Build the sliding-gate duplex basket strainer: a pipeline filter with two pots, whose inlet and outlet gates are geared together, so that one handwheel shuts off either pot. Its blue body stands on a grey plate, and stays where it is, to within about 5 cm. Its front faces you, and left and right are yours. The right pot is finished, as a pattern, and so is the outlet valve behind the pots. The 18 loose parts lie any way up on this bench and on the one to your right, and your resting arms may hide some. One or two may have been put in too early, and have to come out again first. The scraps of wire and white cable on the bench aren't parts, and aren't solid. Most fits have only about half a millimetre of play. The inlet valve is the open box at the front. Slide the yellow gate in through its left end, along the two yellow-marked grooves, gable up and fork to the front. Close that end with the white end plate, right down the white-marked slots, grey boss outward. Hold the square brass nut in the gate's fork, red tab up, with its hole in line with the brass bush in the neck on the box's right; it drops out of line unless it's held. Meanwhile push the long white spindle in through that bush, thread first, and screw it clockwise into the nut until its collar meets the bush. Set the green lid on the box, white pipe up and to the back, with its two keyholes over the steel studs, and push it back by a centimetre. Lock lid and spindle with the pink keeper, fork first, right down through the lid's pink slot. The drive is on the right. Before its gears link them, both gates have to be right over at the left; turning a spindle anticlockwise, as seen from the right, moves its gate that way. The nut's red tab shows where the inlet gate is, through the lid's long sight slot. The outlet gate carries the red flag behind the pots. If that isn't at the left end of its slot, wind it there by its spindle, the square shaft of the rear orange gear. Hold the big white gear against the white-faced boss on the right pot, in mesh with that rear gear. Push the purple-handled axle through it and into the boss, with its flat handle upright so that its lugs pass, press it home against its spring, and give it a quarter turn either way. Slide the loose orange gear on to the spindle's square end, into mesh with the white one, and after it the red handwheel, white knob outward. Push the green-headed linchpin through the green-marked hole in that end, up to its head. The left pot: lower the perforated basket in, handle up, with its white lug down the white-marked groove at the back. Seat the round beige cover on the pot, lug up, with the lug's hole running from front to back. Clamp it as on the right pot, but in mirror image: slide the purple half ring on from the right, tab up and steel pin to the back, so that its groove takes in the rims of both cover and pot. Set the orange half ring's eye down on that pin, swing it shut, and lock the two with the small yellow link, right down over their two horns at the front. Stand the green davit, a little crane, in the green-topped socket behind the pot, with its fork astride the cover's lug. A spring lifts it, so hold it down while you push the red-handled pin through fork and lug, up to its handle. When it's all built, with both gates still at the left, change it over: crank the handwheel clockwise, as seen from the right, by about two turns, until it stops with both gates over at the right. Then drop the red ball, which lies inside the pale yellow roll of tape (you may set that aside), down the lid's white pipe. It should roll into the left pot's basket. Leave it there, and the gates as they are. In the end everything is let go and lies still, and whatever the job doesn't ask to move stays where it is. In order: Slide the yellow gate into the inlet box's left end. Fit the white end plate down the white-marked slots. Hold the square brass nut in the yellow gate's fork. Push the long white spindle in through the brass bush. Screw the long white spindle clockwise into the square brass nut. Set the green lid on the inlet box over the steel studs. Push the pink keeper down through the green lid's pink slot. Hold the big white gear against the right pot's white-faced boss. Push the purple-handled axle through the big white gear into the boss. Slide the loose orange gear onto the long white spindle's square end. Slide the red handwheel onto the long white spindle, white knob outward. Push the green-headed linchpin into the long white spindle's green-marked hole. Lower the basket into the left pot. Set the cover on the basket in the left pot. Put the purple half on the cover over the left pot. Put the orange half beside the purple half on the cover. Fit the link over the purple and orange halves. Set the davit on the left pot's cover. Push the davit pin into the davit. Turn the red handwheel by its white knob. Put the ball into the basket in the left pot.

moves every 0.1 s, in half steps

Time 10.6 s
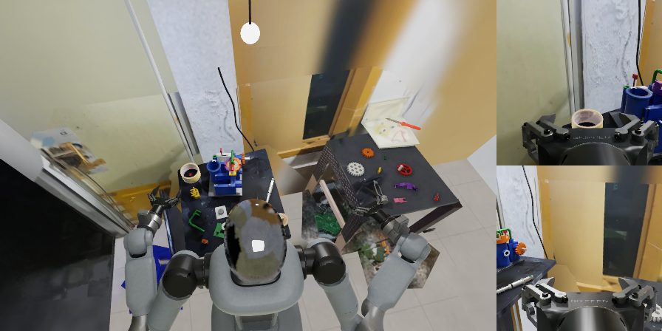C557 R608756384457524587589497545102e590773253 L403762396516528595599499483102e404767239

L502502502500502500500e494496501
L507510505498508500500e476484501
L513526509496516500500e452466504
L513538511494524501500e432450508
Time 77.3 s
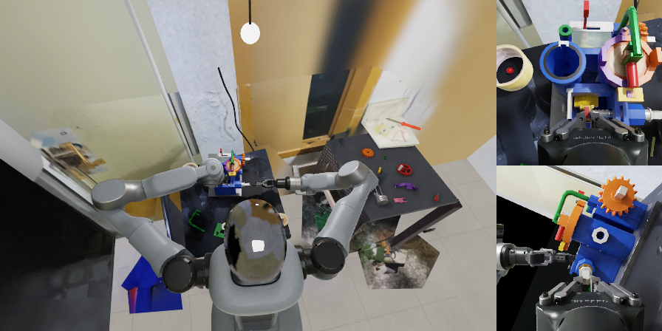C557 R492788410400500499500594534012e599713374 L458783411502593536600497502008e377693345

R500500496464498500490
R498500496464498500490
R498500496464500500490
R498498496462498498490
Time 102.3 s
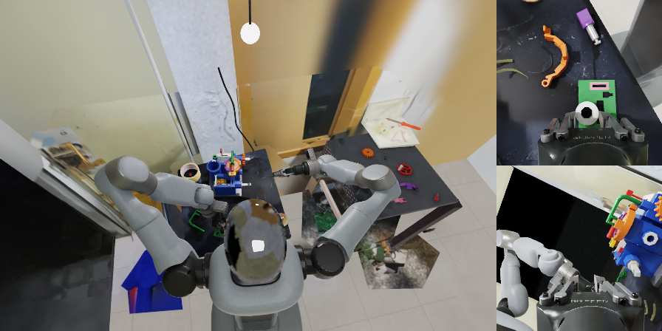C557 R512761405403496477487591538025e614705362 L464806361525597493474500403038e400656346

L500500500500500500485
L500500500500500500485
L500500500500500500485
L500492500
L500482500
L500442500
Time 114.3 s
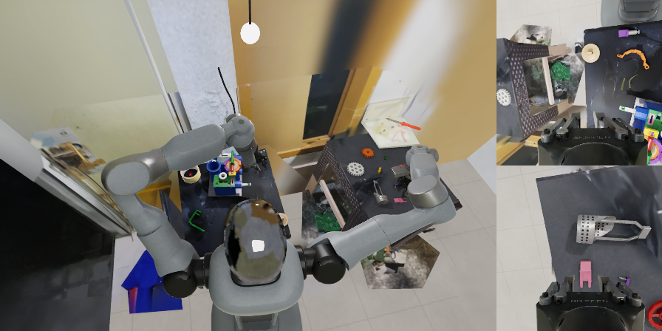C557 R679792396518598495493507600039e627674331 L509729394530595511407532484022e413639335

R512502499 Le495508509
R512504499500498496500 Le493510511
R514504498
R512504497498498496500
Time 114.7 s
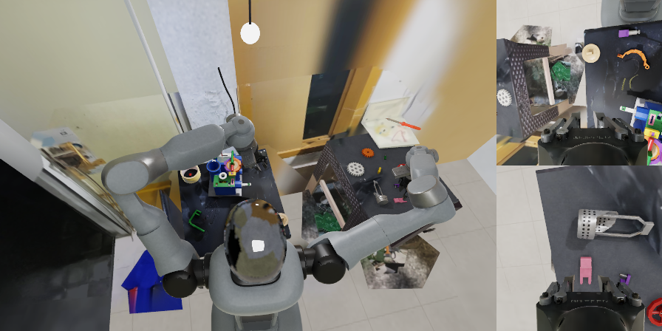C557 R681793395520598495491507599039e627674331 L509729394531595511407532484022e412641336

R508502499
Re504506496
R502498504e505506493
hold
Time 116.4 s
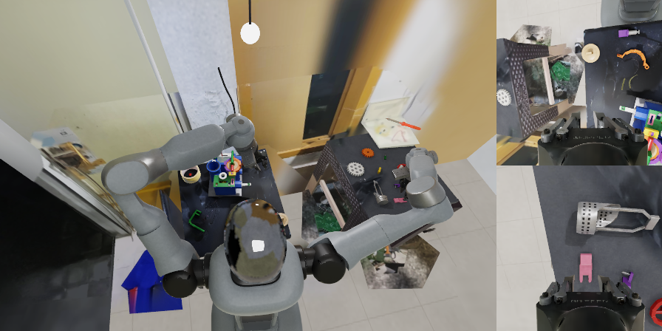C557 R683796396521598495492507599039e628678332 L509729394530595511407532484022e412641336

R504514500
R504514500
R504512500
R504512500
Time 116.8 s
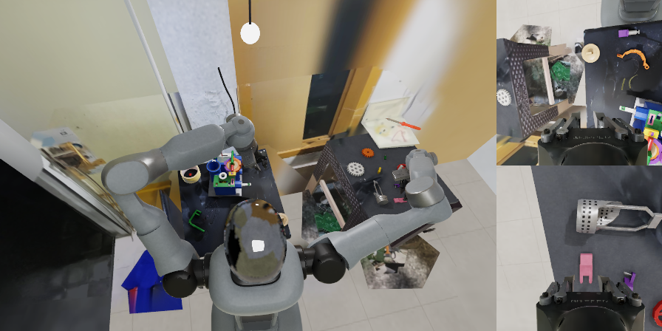C557 R684798396521598495492507599039e628679333 L509729394530595511407532484022e412641336

R504512502
R502512500
R500512500
R500512500
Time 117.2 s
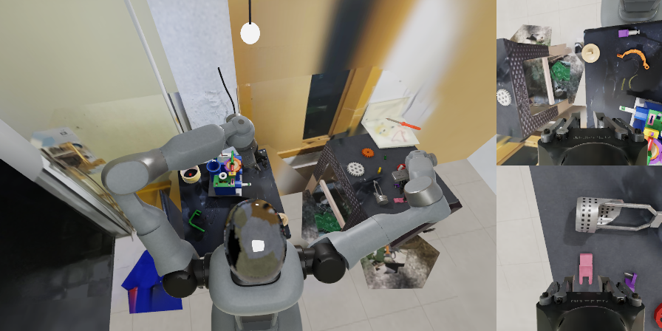C557 R685800396521598495492507599039e628680334 L509729394530595511407532484022e412641336

R502512500
R502514500
R502514498
R500514498
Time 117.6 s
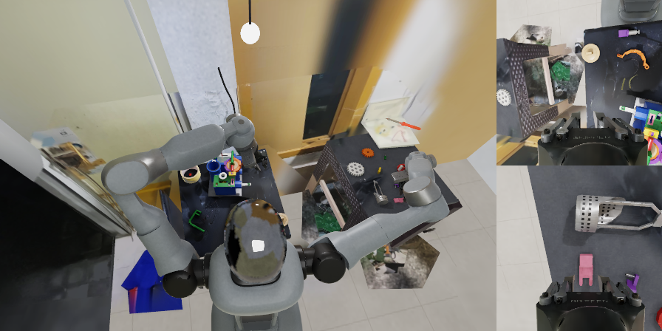C557 R686803395521598495492507599039e628681335 L509729394530595511407532484022e412641336

R500514500
R500510500
R502510500
R502512500
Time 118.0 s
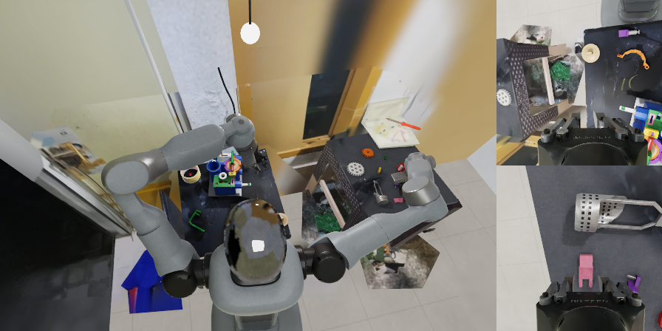C557 R686804395522598495492507599039e628683335 L509729394530595511407532484022e412641336

R500512498
R500510498
R500508500
R500506500
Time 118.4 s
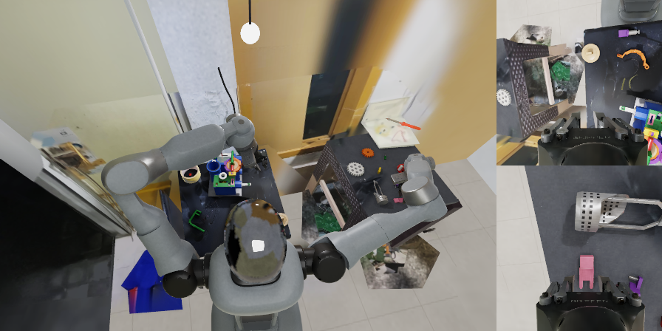C557 R686806395522598495492507599039e628683336 L509729394530595511407532484022e412641336

R498504500
R498504500
R498504500
hold
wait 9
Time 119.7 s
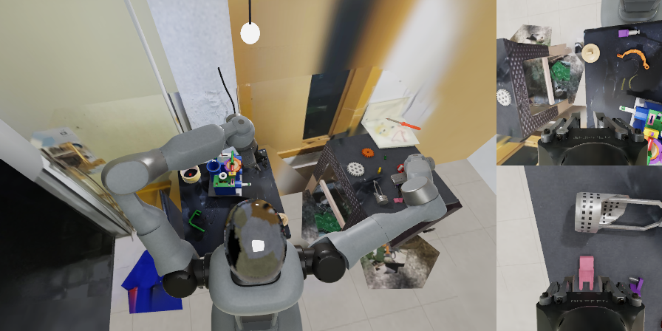C557 R686807395521598495492507599039e628684336 L509729394530595511407532484022e412641336

R500500500500500500471
R500500500500500500471
R500500500500500500480
R500500500500500500487
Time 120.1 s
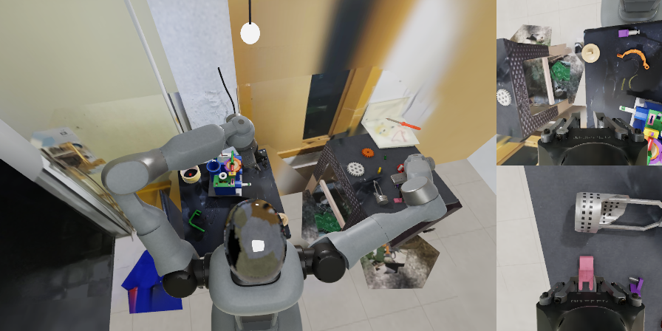C557 R686807395521598495492507599023e628683336 L509729394530595511407532484022e412641336

R500500500500500500487
R500500500500500500487
R500490500
R500482500
R500442500
R500408500
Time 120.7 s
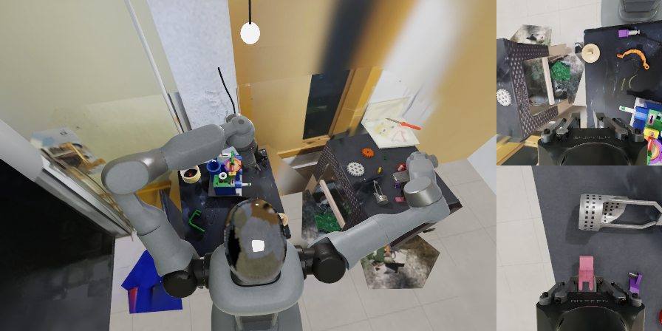C557 R686799394521598494492508599023e628680333 L509729394530595511407532484022e412641336

R501390508
R499392506
R500436504e503484473
R500478504e506502485
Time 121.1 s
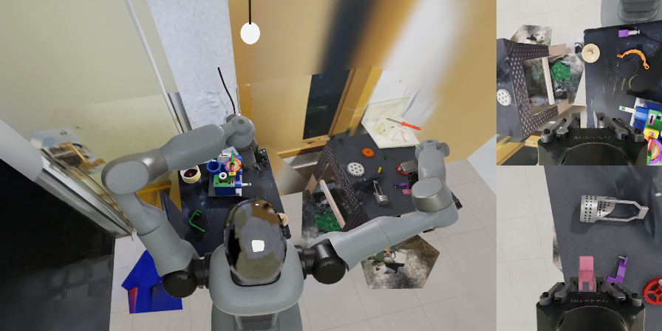C557 R686783396521598495492507599023e628674328 L509729394530595511407532484022e412641336

hold
hold
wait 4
R489500505500500502490e500500500
R453508526505500509490e498498502
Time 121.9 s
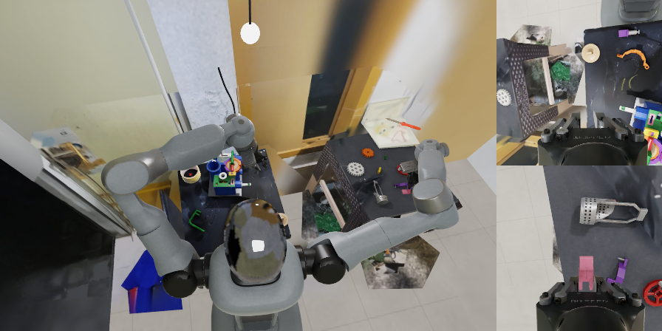C557 R684783397519598496492506600023e628674328 L509729394530595511407532484022e412641336

R401516554510500521490e497496506
R351518571513498529490e493496511
R306514581514496537490e491494513
R266504581513496545490e492494515
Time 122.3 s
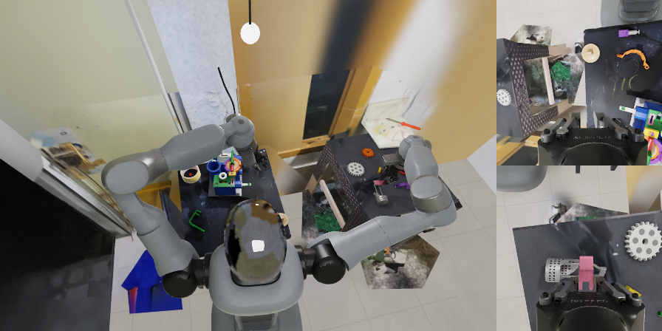C557 R650786412496600506492494600023e627673329 L509729394530595511407532484022e412641336

R237490573512496549490e490494517
R216474553506494554490e488492519
R203456528500494556490e488494519
R204440500496492555490e488494519
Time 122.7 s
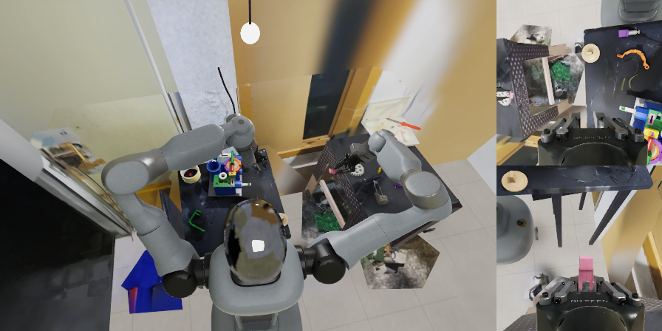C557 R591778422457590510495487599023e625672333 L509729394530595511407532484022e412641336

R215426470490490553490e488494519
R236418448486488550490e488496519
R264414428481488544490e488496519
R297416417478488539490e488496517
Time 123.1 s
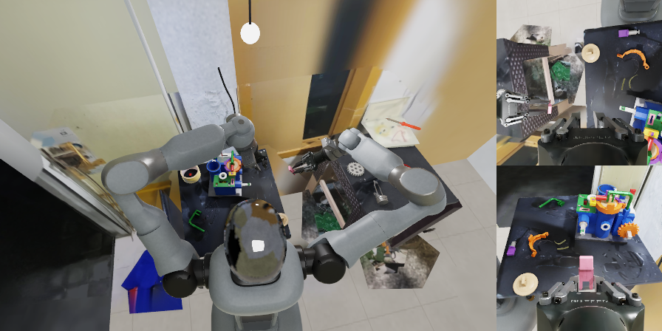C557 R544762413430572499493495600023e623671336 L509729394530595511407532484022e412641336

R335424414480488533490e490498515
R374436422483490524490e493498513
R410452438486492516490e493500511
R447472462491494509490e495500509
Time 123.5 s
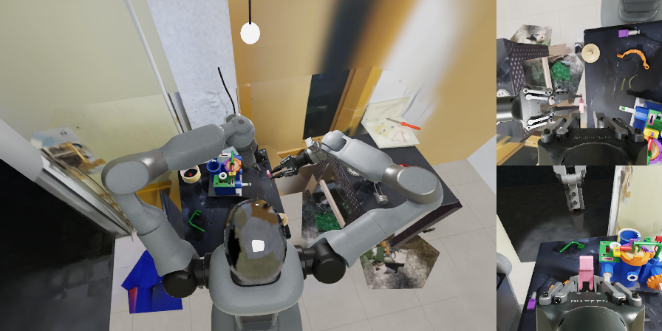C557 R515747397418556485486506599023e621671338 L509729394530595511407532484022e412641336

R480492486496496504490e497500506
R498502496
R500502500
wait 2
L506520501500498502500
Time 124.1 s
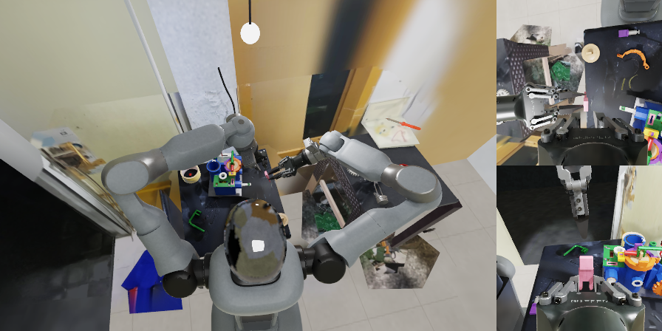C557 R514747396418555483485507599023e621671339 L509729395530595512407532483022e412641337

L511536505500496502500
L512542501
L504526500498498502500
L504520500
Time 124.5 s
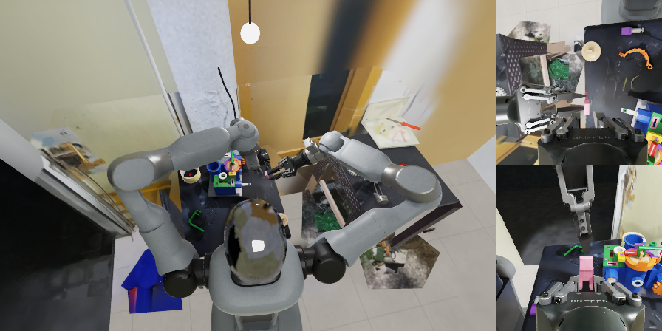C557 R514747396418555483485507599023e621671339 L511735395529595512407531482022e415641339

L506522499
L504524500e498516520
L504520500e496516519
L506514497
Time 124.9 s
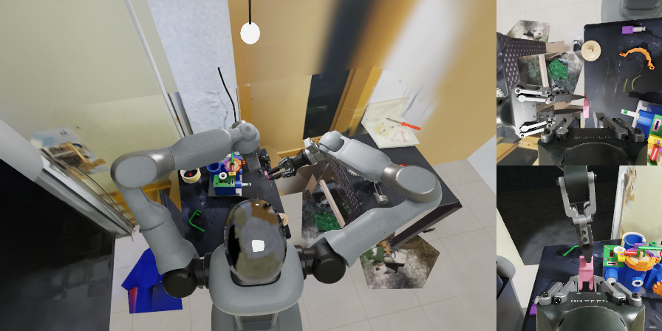C557 R514747396418555483485507599023e621671339 L512739396529595512407530481022e415643342

L506514499
L506516499
L504512498
L500508498
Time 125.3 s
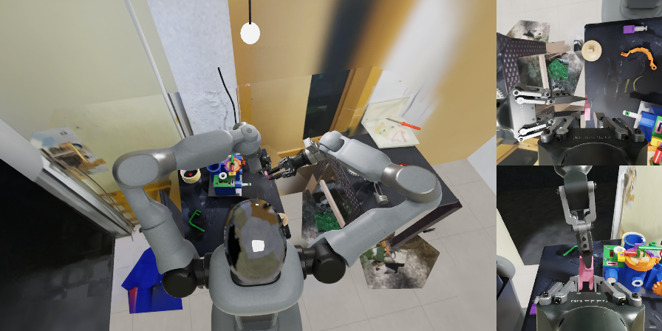C557 R514747396418555483485507599023e621671339 L513741396529595512407531482022e416644343

L500506500e493514513
L500506498500500500479e493514513
L502502496498500500479
L502502498500502500488
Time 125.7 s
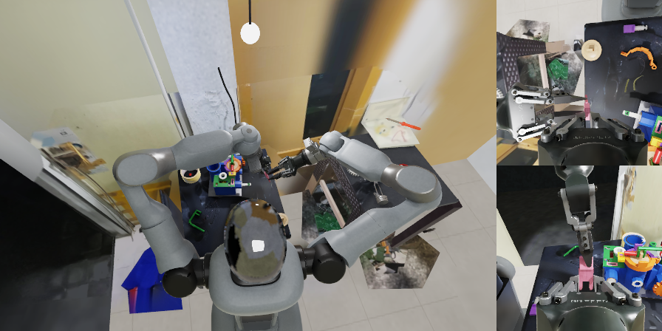C557 R513747396418554483485507599024e621671339 L512741396529595512407531481008e415645344

L502502498500502500493
L502502496500500500493
L502502496498500500493
hold
hold
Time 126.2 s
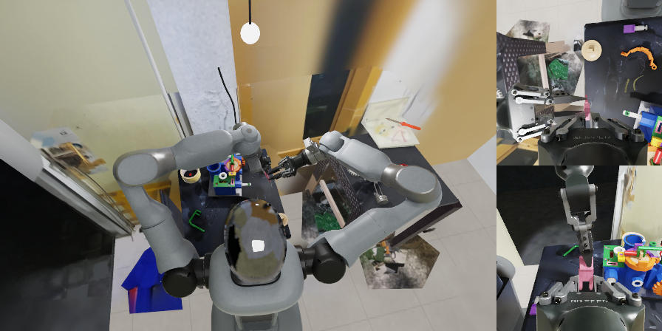C557 R514747396418554483485507599024e621671339 L513741396529595512407531481008e415646345

hold
hold
R500500500500502500515
R500500502500502500515
R500498502500500500511
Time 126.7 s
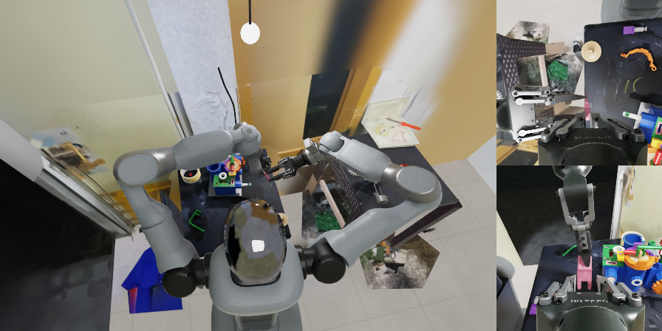C557 R514747396418555484486507599035e621671339 L513742396529595511407530481008e415646345

hold
hold
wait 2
R508492501
R519486504
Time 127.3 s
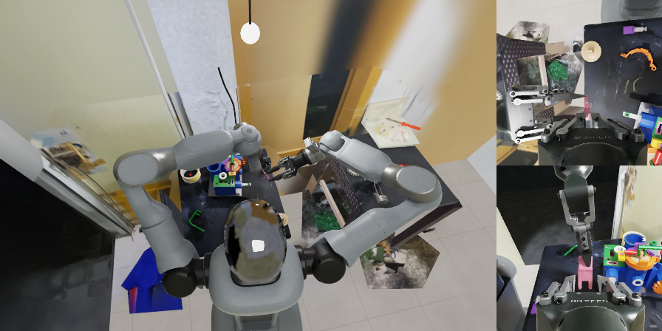C557 R514747396418555483485507599037e621671339 L513742396529595511407530481008e415646345

R552462512
R580440517
R555456520
R518486514
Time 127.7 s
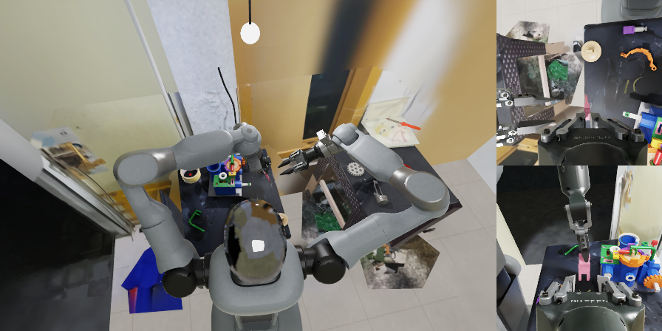C557 R525738398418555484485507599037e624671333 L513742396529595511407530481008e415646345

hold
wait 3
R514514518500506498500e502502500
R541540556501518492500e502506504
R550548567501522490500e502508504
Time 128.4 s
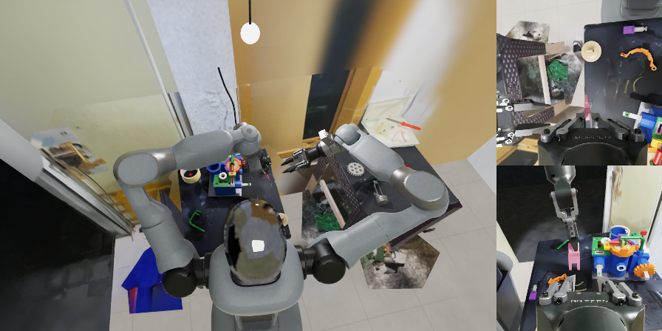C557 R530743405419558490492507599037e624672334 L513742396529595511407530481008e415646345

R530526535500512496500e502504502
R507506509
hold
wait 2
L483510510502502504493e494504503
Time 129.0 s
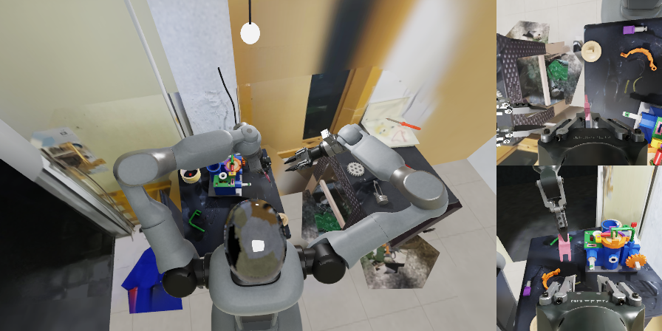C557 R532745408419558492496507600037e624672334 L512742396528595512406530482008e414646345

L441538531504508514493e485516510
L389574547503512524493e472530517
L349598556504514532493e462542522
L338600547502516534493e462544520
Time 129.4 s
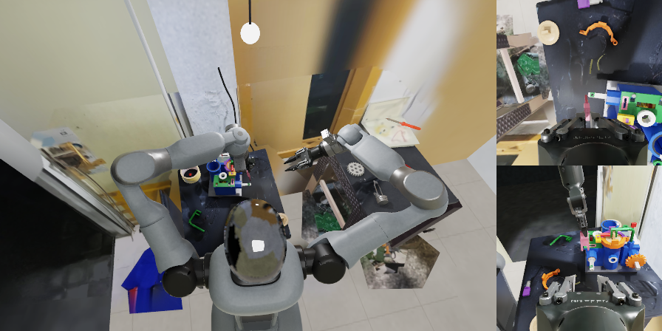C557 R532745408419558492496507600037e624672334 L488756407512598514401513493008e409652348

L361588530497516530493e470538518
L407558515496510521493e481526512
L460524505497502508493e493510505
L490504501
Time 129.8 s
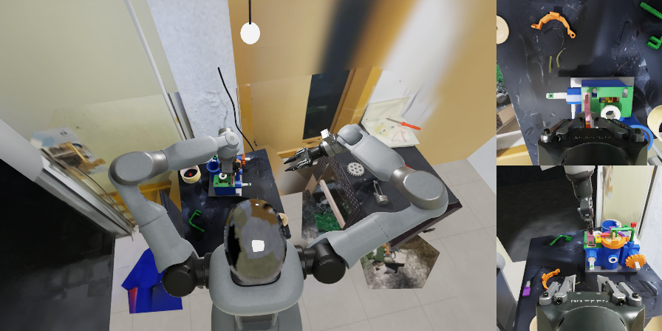C557 R532745408419558492496507600037e624672334 L473766410501599512400501499008e405656350

hold
hold
hold
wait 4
L498502502502500500492
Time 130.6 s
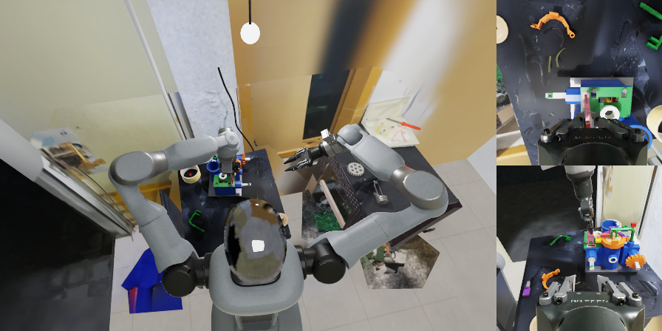C557 R532745408419558492496507600037e624672334 L472766410500599512400500499009e406656350

L498506504
L500512500
L500516500
L500512498
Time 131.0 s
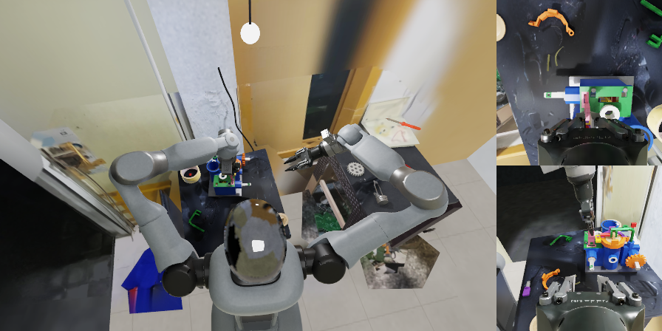C557 R532745408419558492496507600037e624672334 L472768410500599513400500499009e405657351

L500512498
L502514500
L502514498
L500514498
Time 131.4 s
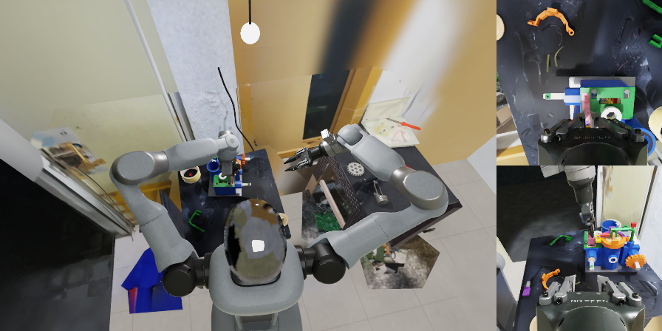C557 R532745408419558492496507600037e624672334 L472770410500599513400500499009e405658351

L500514498
L500514498
L500514498
L500516498
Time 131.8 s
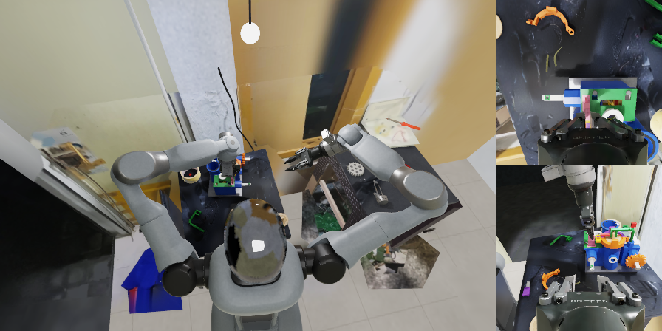C557 R532745408419558492496507600037e624672334 L472773410500599513400501499009e406659352

L500512498
L500512498
L500516500
L500514498
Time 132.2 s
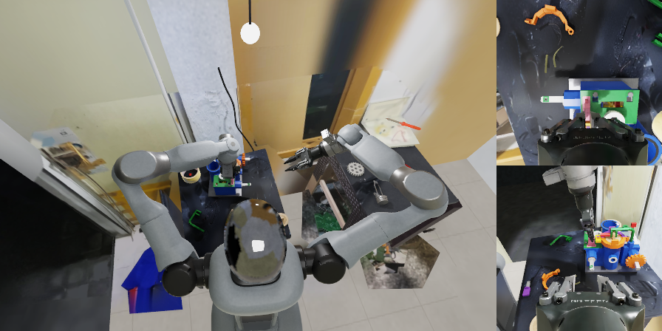C557 R532745408419558492496507600037e624672334 L472775410500599513400500499009e406660353

L500514498
L500516498e493514507
L500514498
L500508498
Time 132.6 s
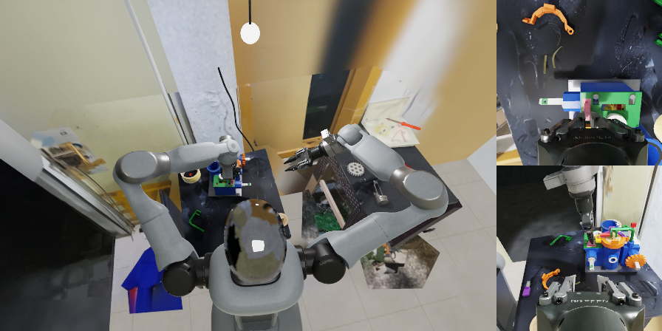C557 R532745408419558492496507600037e624672334 L472778410500599513400500499009e405662354

L500506500
L500508500
L500510498
L500506498
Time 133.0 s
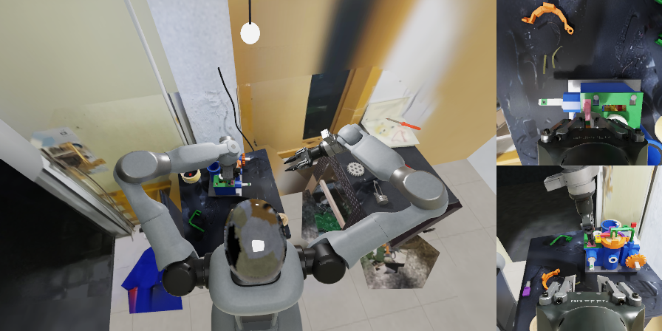C557 R532745408419558492496507600037e624672334 L472779410500599513400500499009e405663355

L500504498
L500500500
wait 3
L500500500500500500514
L500500500500500500511
L500500500500500500509
